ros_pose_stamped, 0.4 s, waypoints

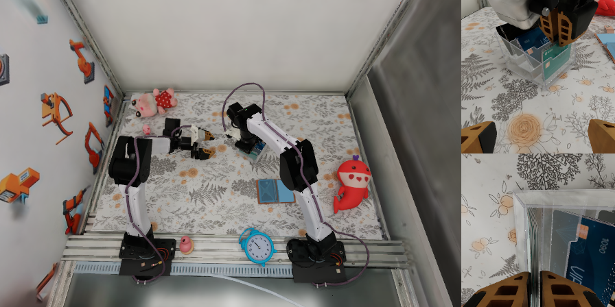R 393 -69 65, 6 -9 -99, 83 -54 10, 6. L 411 88 64, 9 -96 -27, -100 -10 2, 66. Camera -118 -12 946, 48 2 -87, 2 -100 -1
right_pose: {position: {x: 0.3934, y: -0.0689, z: 0.0653}, orientation: {x: 0.879, y: 0.475, z: 0.008, w: 0.053}}
right_gripper: {position: 0.0059}
left_pose: {position: {x: 0.4110, y: 0.0878, z: 0.0638}, orientation: {x: 0.592, y: -0.531, z: 0.445, w: 0.412}}
left_gripper: {position: 0.0657}

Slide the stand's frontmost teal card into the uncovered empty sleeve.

right_pose: {position: {x: 0.3942, y: -0.0719, z: 0.0720}, orientation: {x: 0.869, y: 0.482, z: 0.045, w: 0.104}}
right_gripper: {position: 0.0017}
left_pose: {position: {x: 0.4107, y: 0.0876, z: 0.0641}, orientation: {x: 0.592, y: -0.531, z: 0.445, w: 0.412}}
left_gripper: {position: 0.0662}
